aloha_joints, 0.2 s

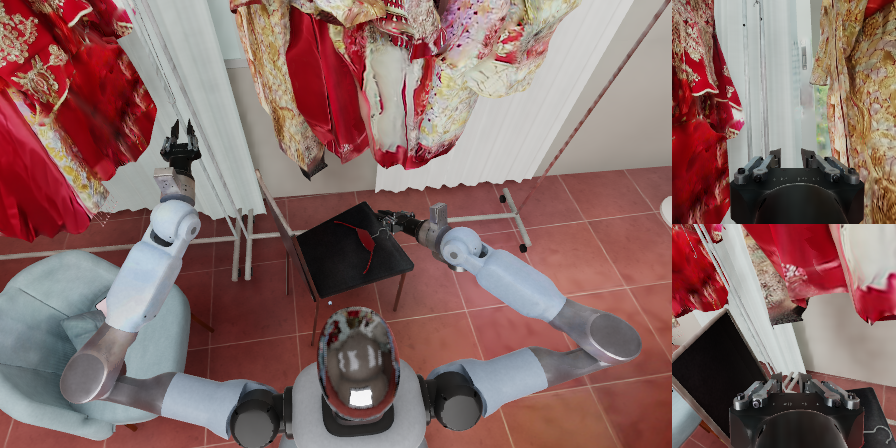R joints -106 -15 88 122 125 -24 14, 532 -126 912, 71 58 -41, 51 -82 -28, 22. L joints 115 19 -114 -100 -101 18 -33, 667 375 1193, 99 4 12, 4 -100 -4, 27. Camera -161 35 1872, 57 -3 -82, -8 -100 -2
[2.002, 0.334, -1.995, -1.747, -1.760, 0.321, -0.568, 0.27, -1.852, -0.260, 1.539, 2.127, 2.187, -0.412, 0.252, 0.21]

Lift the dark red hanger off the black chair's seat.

[1.921, 0.248, -2.043, -1.863, -1.924, 0.515, -0.582, 0.27, -1.910, -0.407, 1.500, 2.090, 2.342, -0.368, 0.443, 0.22]
